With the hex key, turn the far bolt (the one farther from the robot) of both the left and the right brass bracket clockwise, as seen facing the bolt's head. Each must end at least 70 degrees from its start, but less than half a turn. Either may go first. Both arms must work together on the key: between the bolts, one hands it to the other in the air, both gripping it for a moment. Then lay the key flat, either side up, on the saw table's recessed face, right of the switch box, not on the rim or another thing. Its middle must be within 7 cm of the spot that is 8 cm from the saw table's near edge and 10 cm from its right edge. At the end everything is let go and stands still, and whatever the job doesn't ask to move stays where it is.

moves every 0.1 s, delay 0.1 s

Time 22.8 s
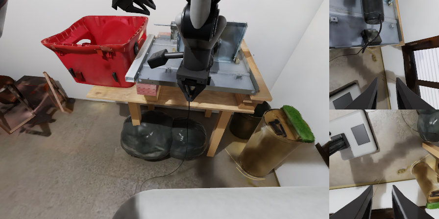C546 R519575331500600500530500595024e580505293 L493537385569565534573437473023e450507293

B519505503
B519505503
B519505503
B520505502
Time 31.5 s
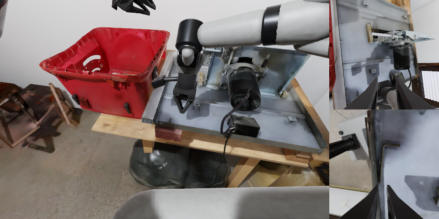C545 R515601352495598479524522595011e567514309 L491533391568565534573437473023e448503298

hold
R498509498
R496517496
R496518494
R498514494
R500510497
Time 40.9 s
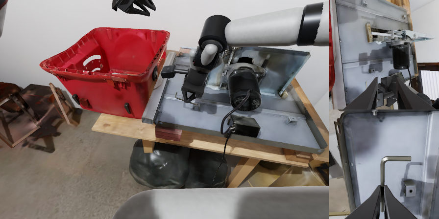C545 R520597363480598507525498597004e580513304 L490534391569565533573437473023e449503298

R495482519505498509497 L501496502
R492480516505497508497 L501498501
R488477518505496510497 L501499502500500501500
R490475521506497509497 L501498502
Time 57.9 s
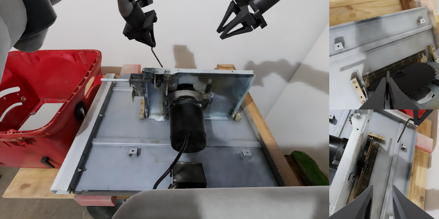C545 R537545366434575509479470593024e600507275 L488562387542586527588468466004e453508298

R525511484499494493500 L497517493498504508496
R525512479499491492500 L496516493498505510496
R522510482499493494500 L497513493498504509496
R525509482498495494500 L497511493498504508496
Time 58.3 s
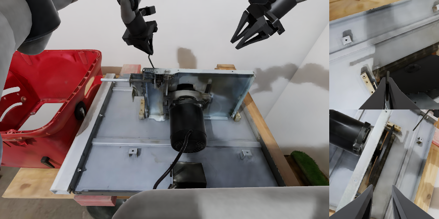C545 R546549359441581502467473591024e602506271 L485568386533591524590478462004e454509299

R528509479498493492500 L495511493498505510496
R525508481499494493500 L495510494499504509496e508495499
R526505482499494493500 L497508494499504508496e509494498
R528505479498493492500 L497505496500504508496
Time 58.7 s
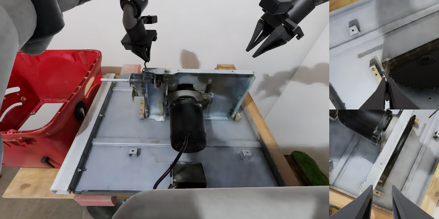C545 R556553352448585496457478588024e604506266 L482574382522596520590488458004e456509299

R527504481499494492500 L495503498500503508496
R519503488499497495500 L491512496499504511496
R511501492499498497500 L491518495499505513496
R505500495 L496514495499504508496
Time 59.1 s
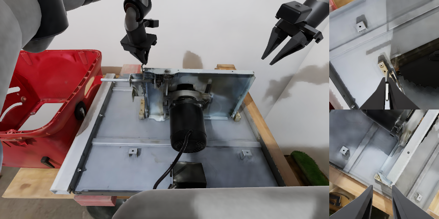C545 R565554346456589491450483585024e606505263 L479576382511597520589499454004e457509299

R504499498 L500513497499502503496
R502499499 L499515499
R501499499 L498518498
L500516499500501501496e503502501
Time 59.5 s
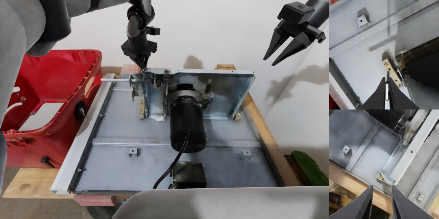C545 R565555345456589491449484585024e606505262 L478581381506598518588504452004e458510299

L501512499e504501501
Re496494500 L501508500
Re495494500 L504504502
R499497503 L502507501500500501496
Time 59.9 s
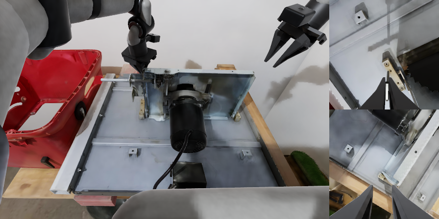C545 R566556344458590490449486585024e605504262 L477586380505598518588505452004e458511299

R496496502 L502509500
L503508499
L502504500
L501502500
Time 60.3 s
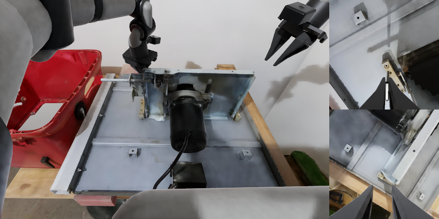C545 R566555345458590490449485584024e605504262 L478588380504598518588505452004e458512300

L501502500
L501502500
L501502500
hold
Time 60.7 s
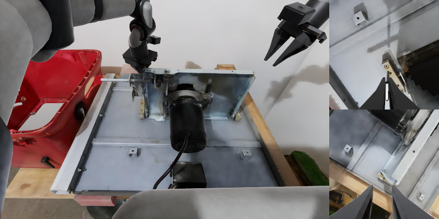C545 R566555345457590490449485584024e605504262 L478588381505598518588505452004e458512300

hold
hold
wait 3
L501502503
L502505506
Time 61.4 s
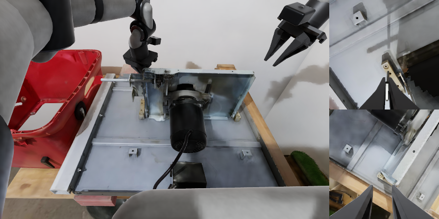C545 R566555345457590490449485584024e605503262 L478588380505598518588505452004e458512300

L504506507
L505504506
L505500505
L502500501
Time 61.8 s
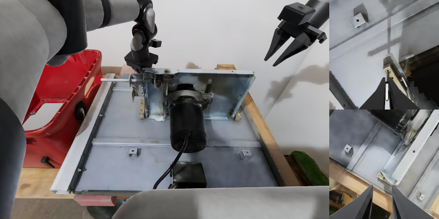C545 R566555345457590490449485584024e605503262 L478591383503598518587506452004e461515302

L499500499
L497501498
L495501498
L496501499
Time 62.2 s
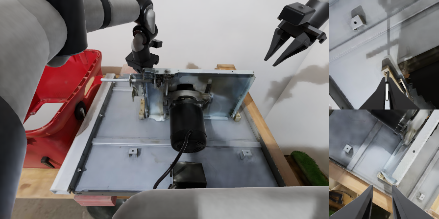C545 R566555345457590490449485584024e605503262 L479592383504598518587505451004e461515302

L497500499
L498499500
L498499500
L498498500
L498498500
hold
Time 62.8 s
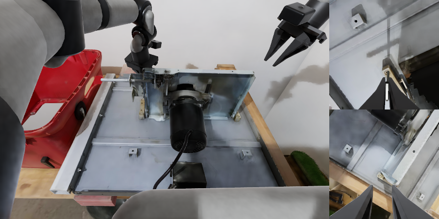C545 R566555345457590490449485584024e605503262 L478592382504598518587505452004e460515302

hold
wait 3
L500500499
L500501499
L499501499
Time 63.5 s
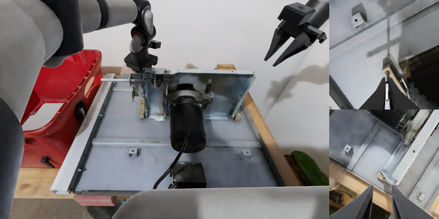C545 R566555345457590490449485584024e605503262 L478592382505598518587505452004e459515301

L498502499
L499502499
hold
hold
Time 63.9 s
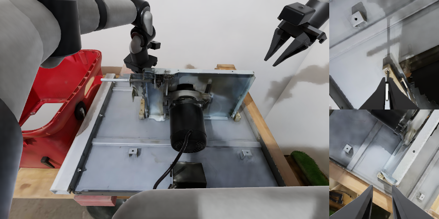C545 R566555345457590490449485584024e605503262 L477593382505598518587505452004e459515301

hold
L499501500
L499502500
hold
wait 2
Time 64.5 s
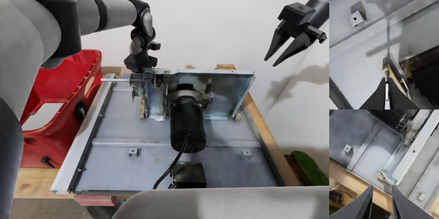C545 R566555345457590490449485584024e605503262 L477594382505598518587505452004e459515301

hold
L499500500
hold
L499501499
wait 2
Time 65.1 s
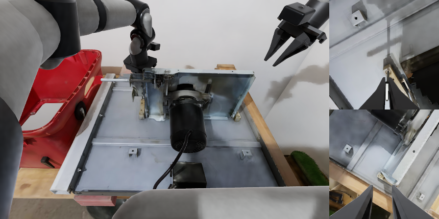C545 R566555345457590490449485584024e605503262 L477594382504598518587505452004e458515301

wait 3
L499501499
L499503498
L499503498
hold
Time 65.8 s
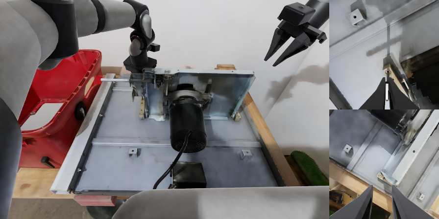C545 R566555345457590490449485584024e605503262 L477595381504598518587505452004e458516301

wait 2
L500501499
L500503499
L500503499
hold
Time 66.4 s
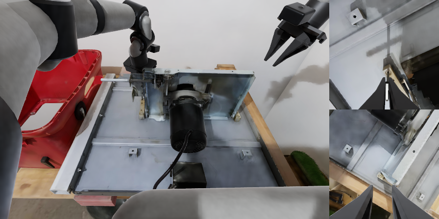C545 R566555345457590490449485584024e605503262 L477596381504598519587505452004e457516301

hold
hold
L501500499500508499496
L503500498499515500496
L503498498499518500496
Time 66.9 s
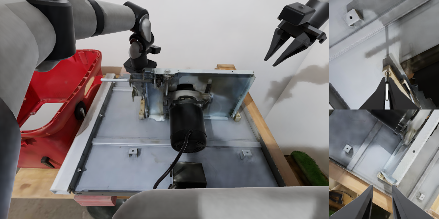C545 R566555345457590490449485584024e605503262 L477597381506598518585505448004e457516301

L503497499500518500496
L502497498500518500496
L502497498500518500496
L502497498499518500496
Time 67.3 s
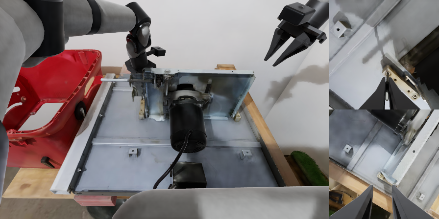C545 R566555345457590490449485584024e605503262 L478597380511598515567504426004e455513299

L502497498499518500496
L502497497500518500496
L502497497500518500496
L501497498500518500496
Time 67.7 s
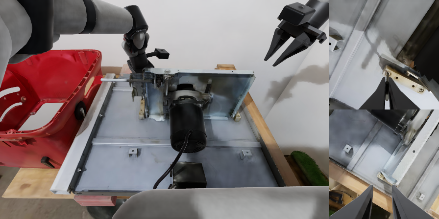C545 R566555345457590490449485584024e605503262 L479597379514598511546503411004e453511297

L501497498500518501496
L500497499500511501496
L500497500500504501496
L499497501
